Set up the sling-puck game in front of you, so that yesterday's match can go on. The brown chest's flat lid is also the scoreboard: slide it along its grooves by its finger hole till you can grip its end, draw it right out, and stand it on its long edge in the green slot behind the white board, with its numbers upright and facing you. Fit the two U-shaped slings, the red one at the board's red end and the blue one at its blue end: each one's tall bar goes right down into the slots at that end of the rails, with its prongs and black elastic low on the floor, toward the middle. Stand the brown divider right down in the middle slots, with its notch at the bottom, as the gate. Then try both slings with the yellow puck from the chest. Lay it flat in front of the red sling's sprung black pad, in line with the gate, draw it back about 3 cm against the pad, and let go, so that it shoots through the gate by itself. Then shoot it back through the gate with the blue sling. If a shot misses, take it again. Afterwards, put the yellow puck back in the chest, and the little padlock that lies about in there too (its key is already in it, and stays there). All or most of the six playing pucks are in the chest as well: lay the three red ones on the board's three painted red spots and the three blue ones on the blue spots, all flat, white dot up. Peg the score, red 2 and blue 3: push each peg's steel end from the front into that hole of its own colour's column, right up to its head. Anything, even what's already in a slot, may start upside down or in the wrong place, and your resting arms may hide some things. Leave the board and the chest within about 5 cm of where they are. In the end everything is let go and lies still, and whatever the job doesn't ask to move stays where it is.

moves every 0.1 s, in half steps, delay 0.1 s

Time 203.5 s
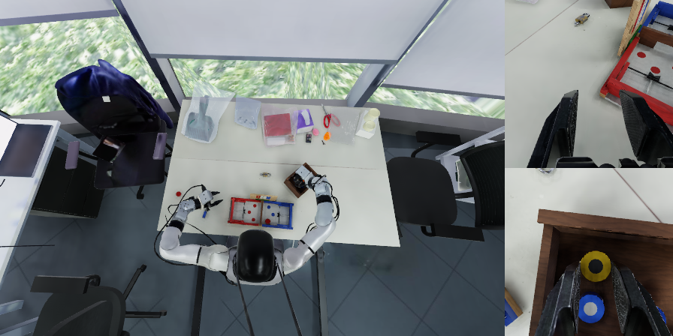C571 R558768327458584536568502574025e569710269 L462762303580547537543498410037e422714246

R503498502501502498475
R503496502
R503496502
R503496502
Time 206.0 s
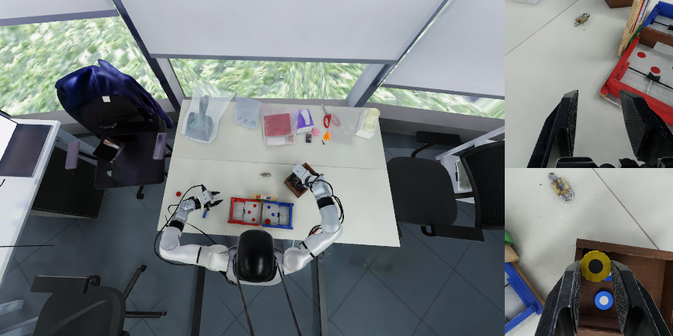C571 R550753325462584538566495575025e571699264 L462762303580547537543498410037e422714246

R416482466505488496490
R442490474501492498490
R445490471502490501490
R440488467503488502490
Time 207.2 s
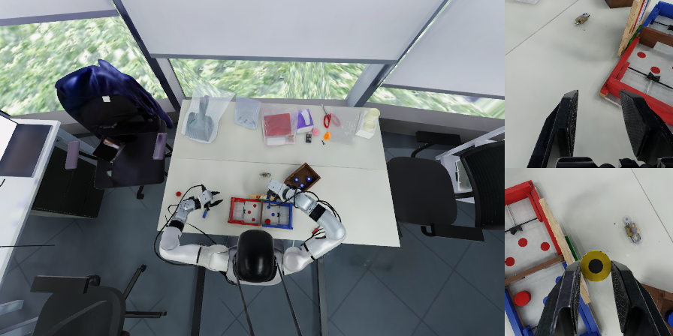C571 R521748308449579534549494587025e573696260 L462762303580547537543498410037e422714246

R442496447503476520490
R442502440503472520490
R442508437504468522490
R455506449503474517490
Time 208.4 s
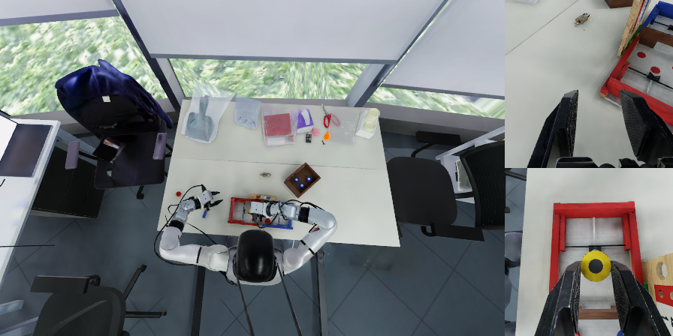C571 R497763285433574507510500600025e567707270 L462762303580547537543498410037e422714246

R489546505496500475490
R494532505497502480490
R496526502498500489490
R500522500499500494490
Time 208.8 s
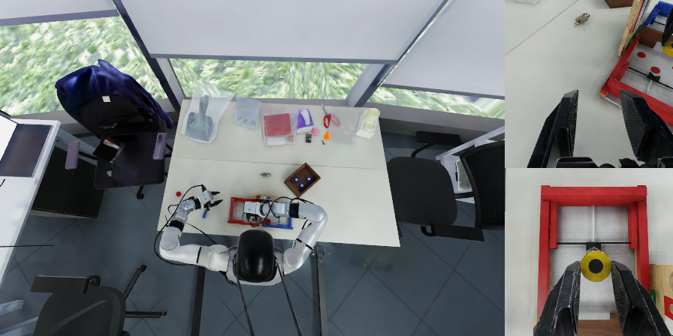C571 R495769287443582506510500600025e561708275 L462762303580547537543498410037e422714246

R498520499
R497518498500498497490
R495518497
R495518497
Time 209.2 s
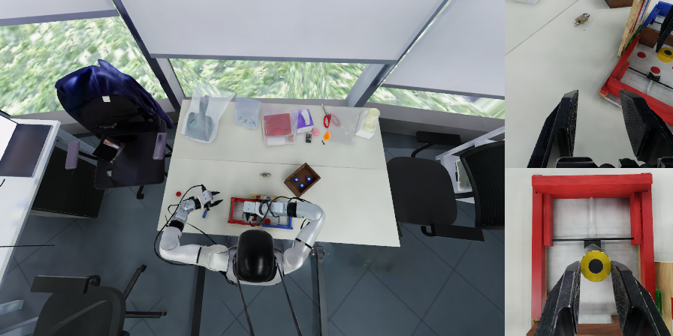C571 R495773287445583505511501599025e559710276 L462762303580547537543498410037e422714246

R495516497501498498490
R495508497
R496502495
R498502496
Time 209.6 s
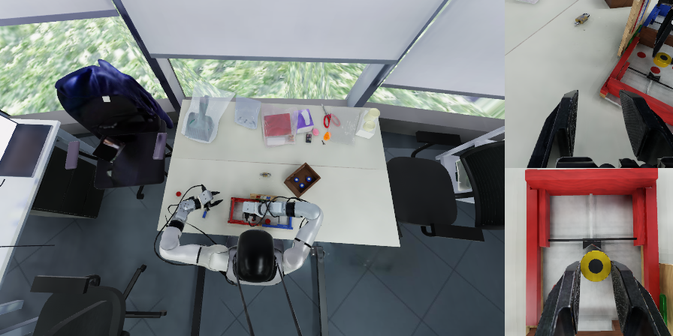C571 R495775287446584506511500599025e558711277 L462762303580547537543498410037e422714246

R498500496
R498500496
R497500493
R497500493
R497500493
R497500493
R497500493
R496500495
R496500495
R498500496
R498500496
R496500495
R498500496
R498500496
R496500495
R498500496
R498500496
R496500495
R498500496
R496500495
R496500495
R496500495
R496506495
R495512497
R495512497
R495512497
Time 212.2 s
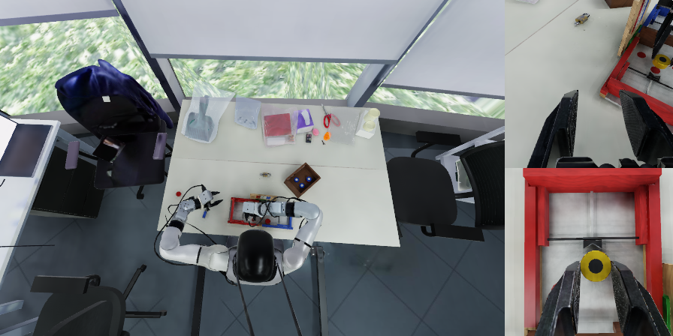C571 R495776287446584505511500599025e558712277 L462762303580547537543498410037e422714246

R495514497
R495514497
R497514498
R497514498
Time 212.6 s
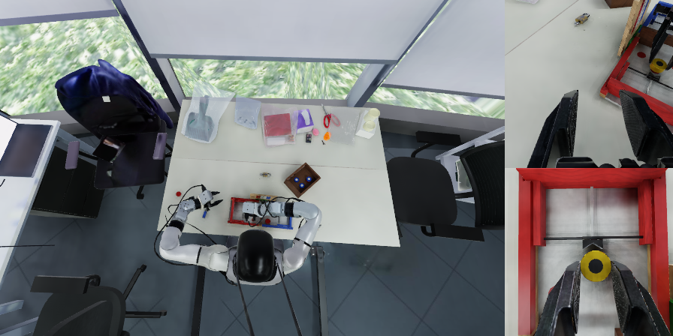C571 R495779287446584505511500599025e557714277 L462762303580547537543498410037e422714246

R497514498
R495514497
R496512495
R496510495
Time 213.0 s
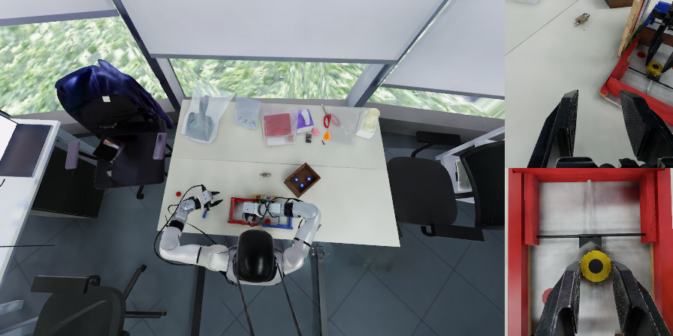C571 R495781287446584506511500599025e557715277 L462762303580547537543498410037e422714246

R496512495
R500500500500500500490
R500500500
hold
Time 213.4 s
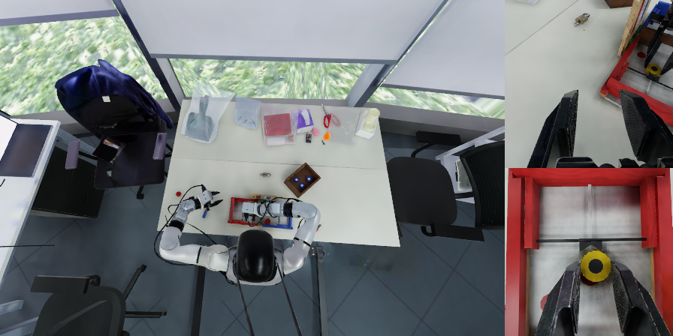C571 R494781288445583506511499599025e557716277 L462762303580547537543498410037e422714246

hold
hold
R493500493499498502490
R488498486497496500490
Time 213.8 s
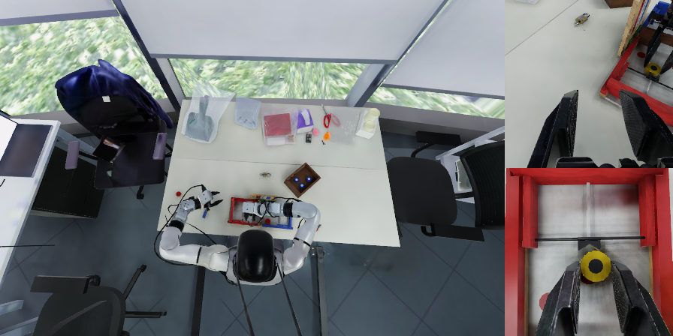C571 R494781288445583506511499599025e556716278 L462762303580547537543498410037e422714246

R478498489
R471500492
R479500495
R481498499
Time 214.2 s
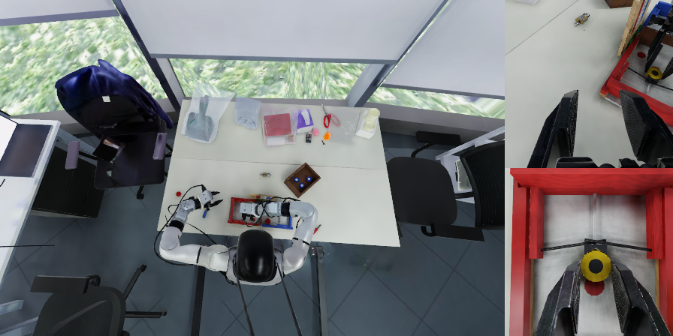C571 R491781287445583505509500600025e554716279 L462762303580547537543498410037e422714246

R482498497
R478498499
R481498499
R480498498
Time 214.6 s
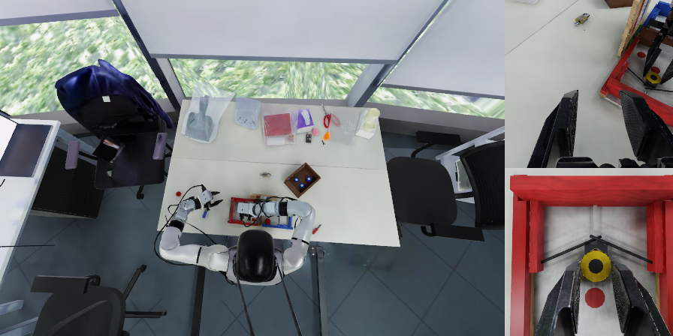C571 R488781287445584505509500600025e551717279 L462762303580547537543498410037e422714246

R480498498
R484498498
R490498498
R494498498
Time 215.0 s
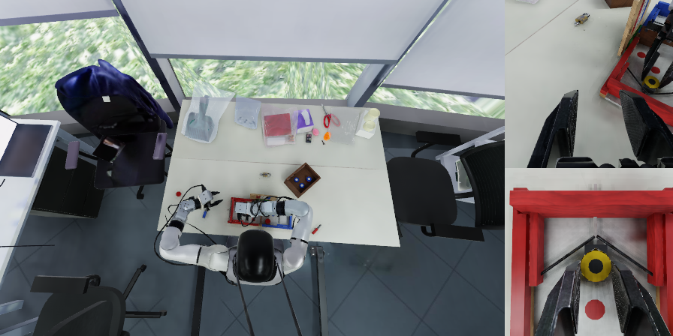C571 R486781287445584505509500600025e550717280 L462762303580547537543498410037e422714246

R495498497
R495498497
R495498497
R495498497
R495498497
R495498497
R497498498
R497498498
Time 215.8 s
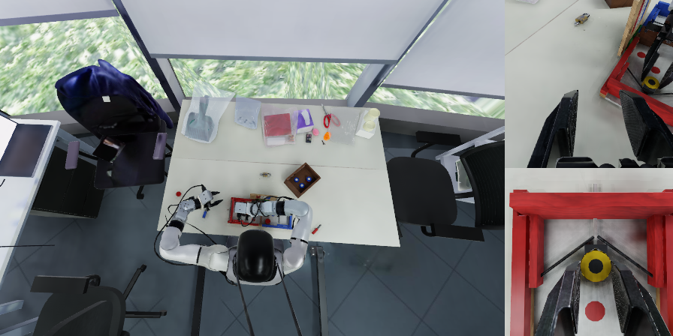C571 R486781287445584505509500600025e549717280 L462762303580547537543498410037e422714246

R497498498
hold
R497498498
R497498498
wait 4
R498498499499500502514
R498498499499500502511
R498500499500500503509
hold
hold
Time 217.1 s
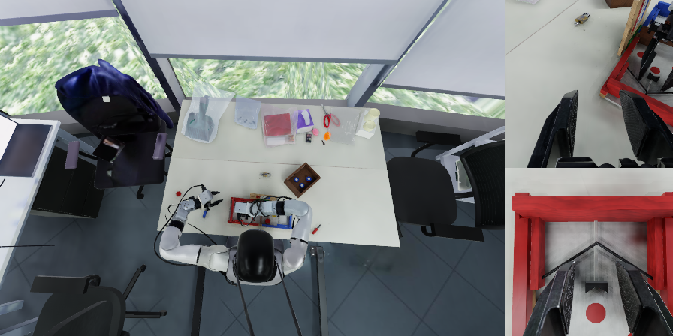C571 R485781287444583504509501600035e549717280 L462762303580547537543498410037e422714246

hold
hold
hold
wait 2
R512486501
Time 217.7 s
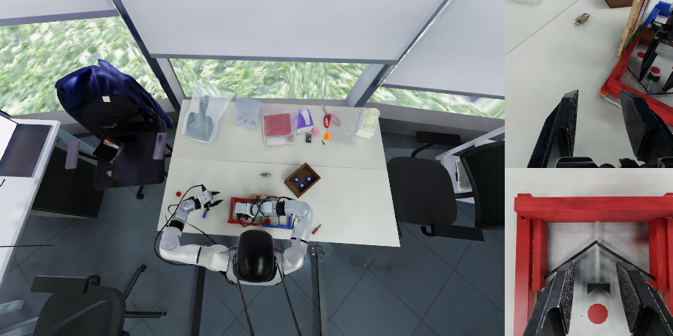C571 R485781287444583505509501600035e550717280 L462762303580547537543498410037e422714246

R520472499
R536456486499498494500
R545450471499496492500
R559458458498492486500
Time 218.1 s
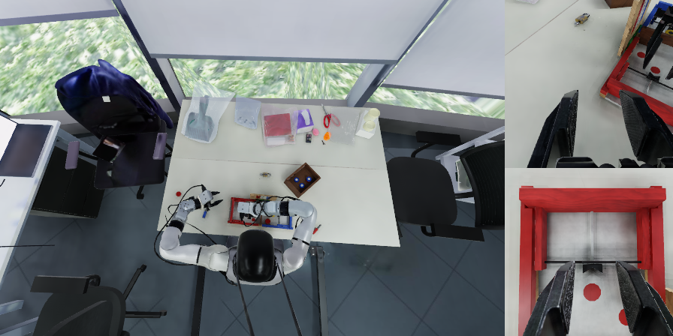C571 R491775287446584506509499600035e555712278 L462762303580547537543498410037e422714246

R569468458498492482500
R572474457498492479500
R549486468498494486500
R553492476496496485500
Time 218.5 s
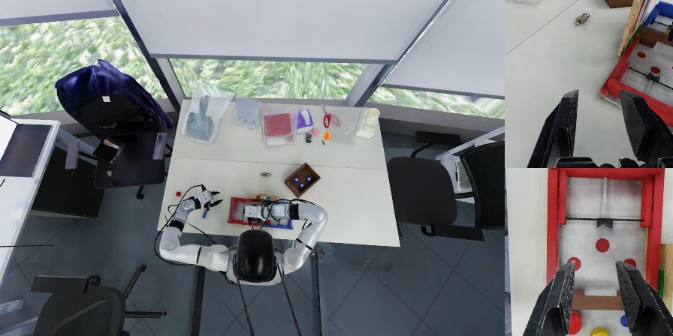C571 R503769281454589505506497600035e562704273 L462762303580547537543498410037e422714246

R568494484495496482500
R586492489497498476500
R557498489497496483500e526494477
R553504498494498484500e521502481
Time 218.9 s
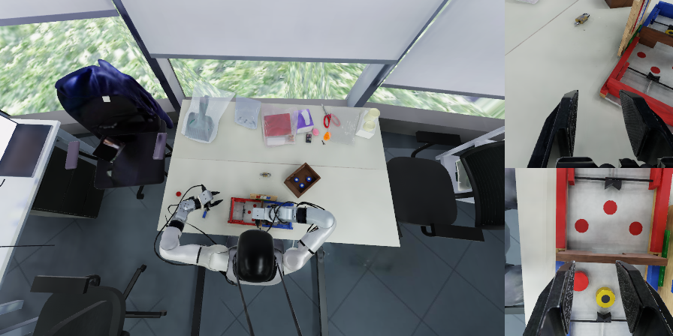C571 R514767279463593503504499600035e567701268 L462762303580547537543498410037e422714246

R552504510496498485500
R558504519499500484500
R550506516499502487500
R542506513498502489500
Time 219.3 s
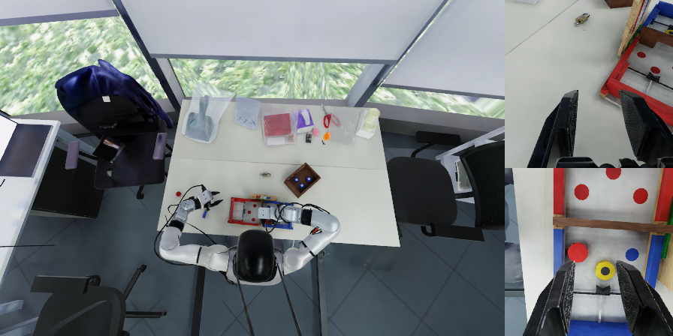C571 R522768280469595501503500600035e570701265 L462762303580547537543498410037e422714246

R530504509499502492500
R520508509499502494500
R514514508
R511518508
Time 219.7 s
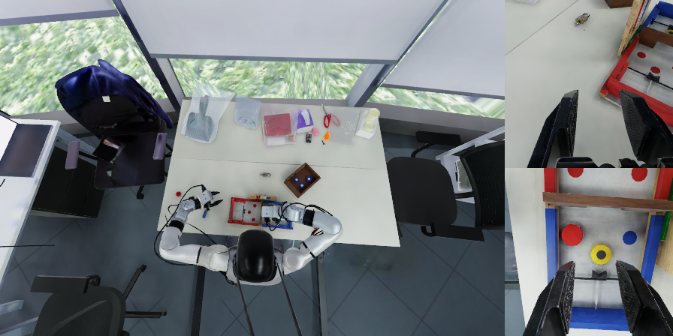C571 R526769281472596500504501600035e572701264 L462762303580547537543498410037e422714246

R510518507498502496500
R510518510
R510518507
R508514506
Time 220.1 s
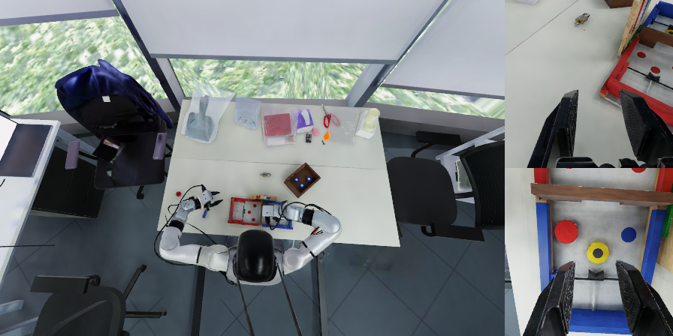C571 R527771282473596500504501600035e571702265 L462762303580547537543498410037e422714246

R505508503
R504504501
R504504501
R503504500
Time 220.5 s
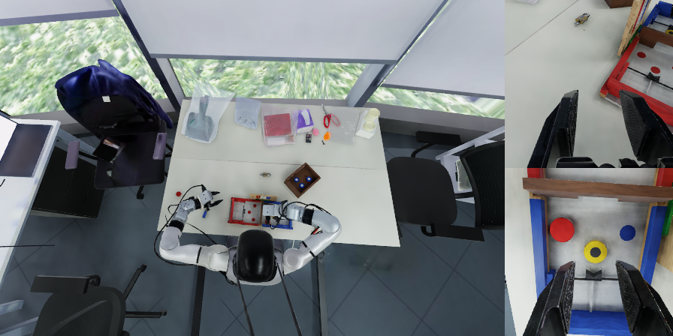C571 R527772283474596500504501600035e571702265 L462762303580547537543498410037e422714246

R503502500
R503502500
R504502498
R503502500
R503502500
R503502500
R503502500
R503502500
R503502500
R504502498
hold
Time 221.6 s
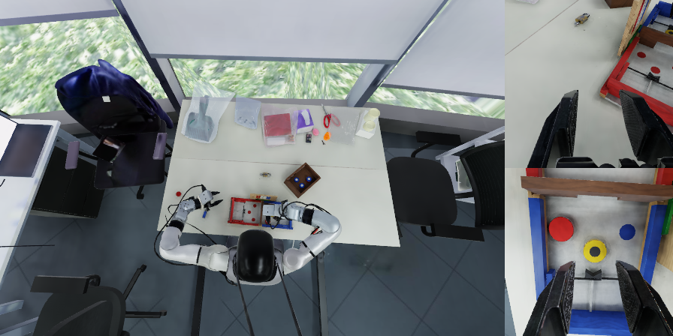C571 R528772283474597500504501600035e571703265 L462762303580547537543498410037e422714246

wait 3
R500514500
R497526500
R495532504
R495518507
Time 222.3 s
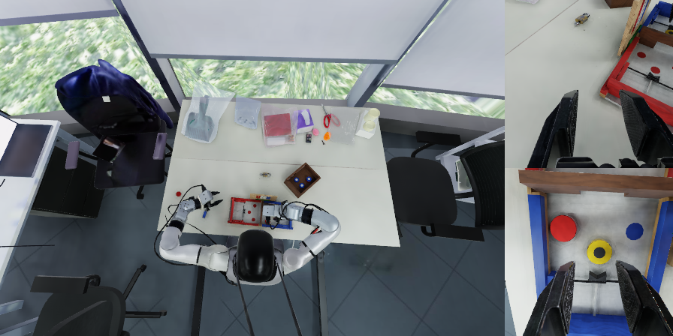C571 R527776282474597498505503600035e571704266 L462762303580547537543498410037e422714246

R498514506
R498514506
R498518503
R497512505
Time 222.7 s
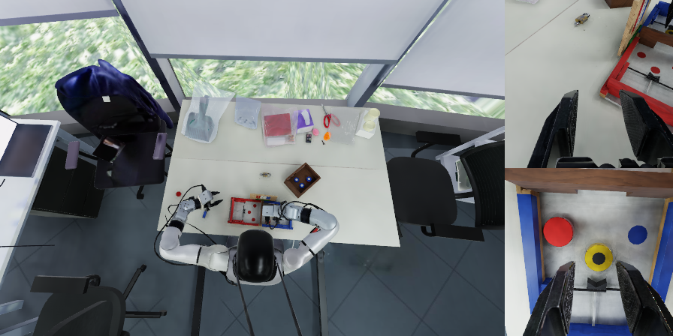C571 R527779282474597499505503600035e571706267 L462762303580547537543498410037e422714246

R498512503
R496512502
R496514502
R498508503
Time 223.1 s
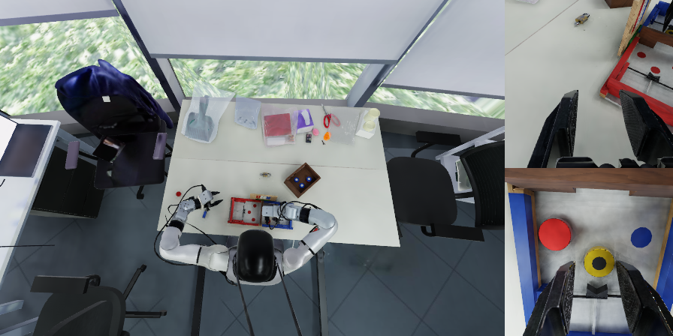C571 R527781282474597499505502600035e570707268 L462762303580547537543498410037e422714246

R498502503
hold
hold
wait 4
R499500502501500498464
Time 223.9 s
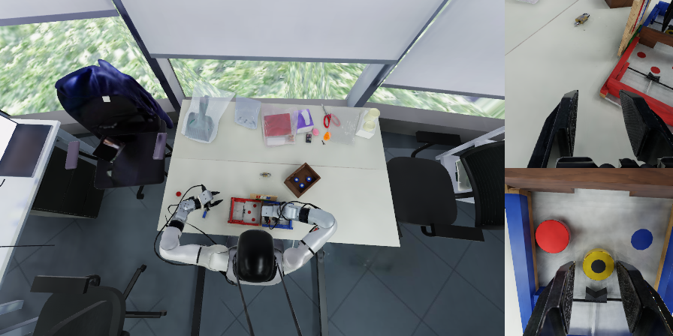C571 R527781283474597499505502600035e570708268 L462762303580547537543498410037e422714246

R499500502501500498465
R500500500500500500475
R500500500500500500475
R500500500500500500475
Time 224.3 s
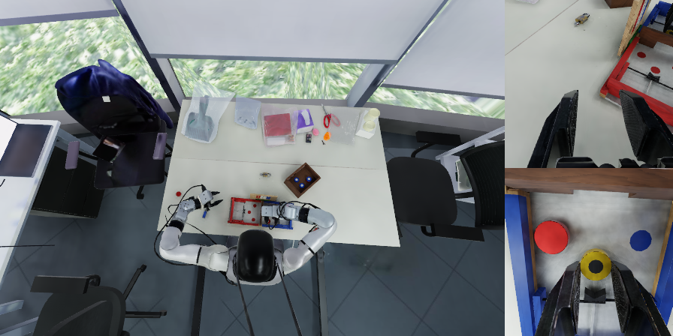C571 R527781283475597500504501600025e570708268 L462762303580547537543498410037e422714246

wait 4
R512500501500508500490
R523500499500514500490
R525500496498512499490
R519500491
R519502491
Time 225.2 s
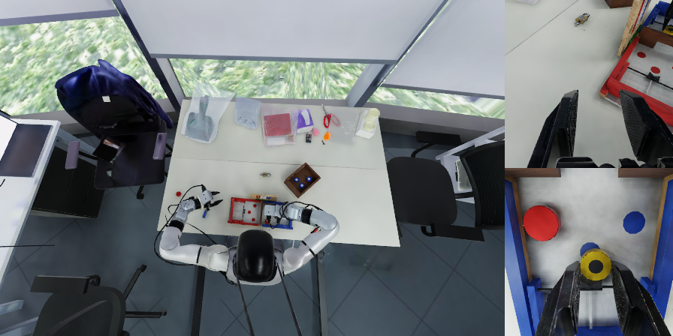C571 R530781283475597502510500599025e572707265 L462762303580547537543498410037e422714246

R526502494
R520502497
R517502497
R518502495
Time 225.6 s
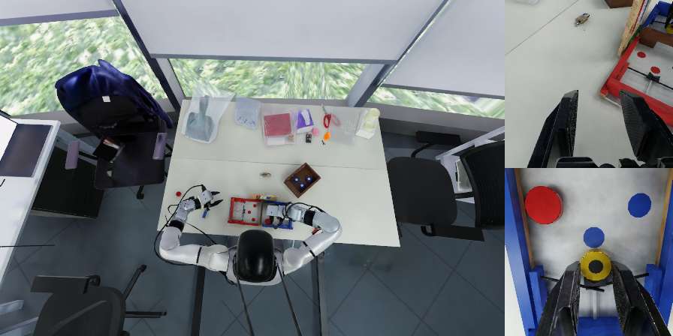C571 R533781283475597501511501599025e574707263 L462762303580547537543498410037e422714246

R521502495
R520502497
R518502495
R520502497
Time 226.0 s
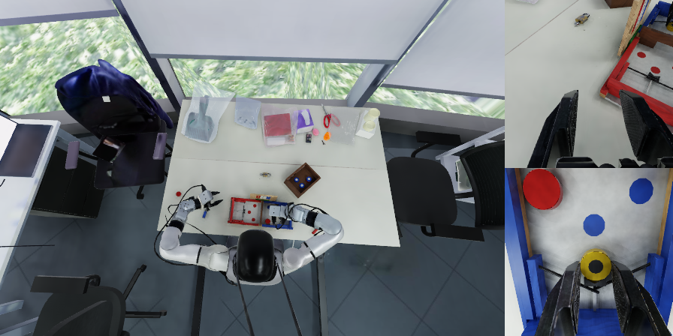C571 R536781282475597501511501599025e575706261 L462762303580547537543498410037e422714246

R517502497
R511502498
R507502497
R505502496
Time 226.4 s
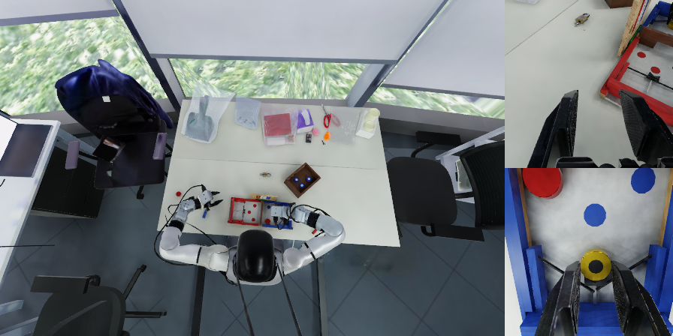C571 R538781282475597501510501599025e576706260 L462762303580547537543498410037e422714246

R507502497
R506502499
R506502499
R504502498
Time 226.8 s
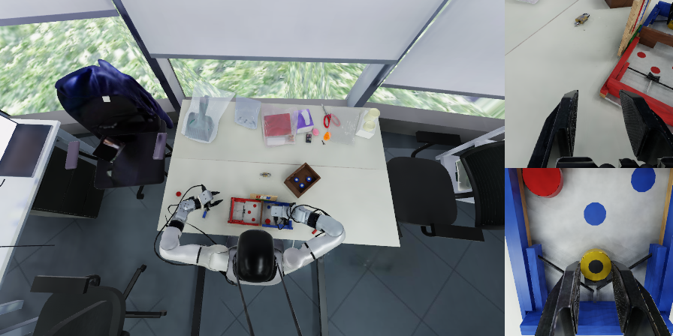C571 R538781282475597501510501599025e576706260 L462762303580547537543498410037e422714246

R504502498
R504502498
R504502498
R504502498
R504502498
R504502498
R504502498
R504502498
R504502498
R504502498
R504502498
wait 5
R500500500500500500514
R500500500500500500511
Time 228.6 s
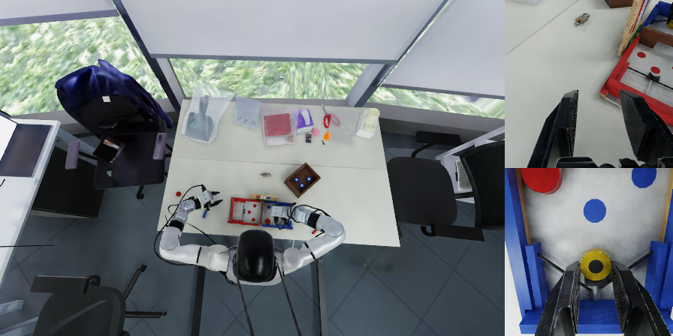C571 R538781282475597501511501599026e576706259 L462762303580547537543498410037e422714246

R500500500500500500509
hold
hold
hold
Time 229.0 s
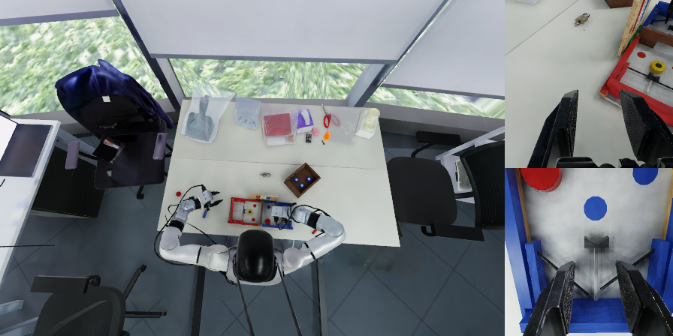C571 R539781282476597501511502599035e576706259 L462762303580547537543498410037e422714246

hold
hold
hold
hold
R503482500
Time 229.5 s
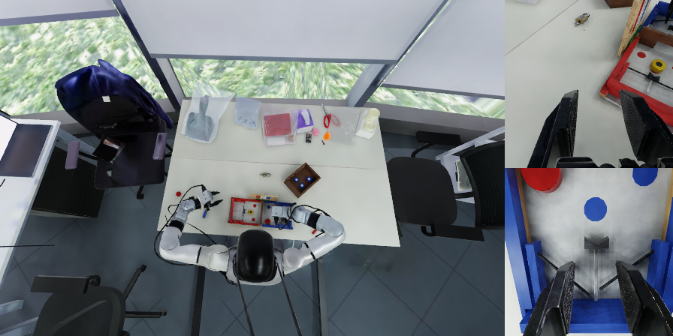C571 R539781282475597501511501599035e576705259 L462762303580547537543498410037e422714246

R507466500
R494444501502500504500
R478436499504500508500
R451440500504502515500
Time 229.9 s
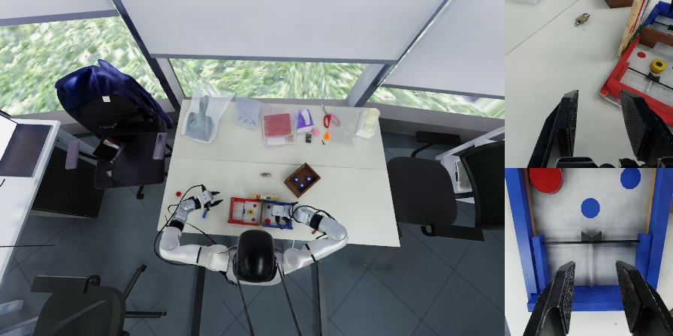C571 R538773283474596505511498599035e577703257 L462762303580547537543498410037e422714246

R435452498502504518500
R424458500503506520500
R447470499502504514500
R444482500501506516500
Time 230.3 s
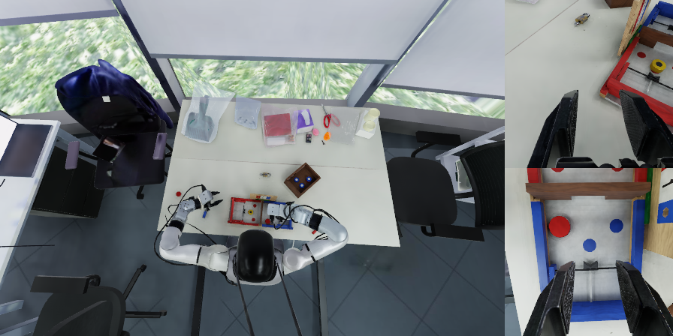C571 R527765283464593507512497599035e575700259 L462762303580547537543498410037e422714246

R433490504500508517500
R417490507501510523500
R444490507501510516500
R447502506498510516500
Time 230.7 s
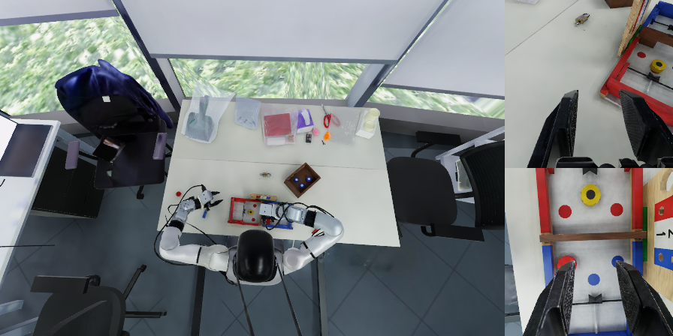C571 R515764284455589510516497599035e571703265 L462762303580547537543498410037e422714246

R445512508497510515500e480534532
R440516509497508515500e477540536
R451508514501508513500
R465504512503506510500
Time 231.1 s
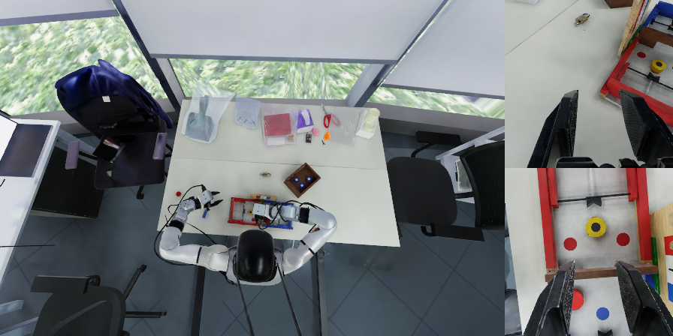C571 R506768284449586509518500598035e568707269 L462762303580547537543498410037e422714246

R474508509500506507500
R481512506499504504500
R487514505
R490514503
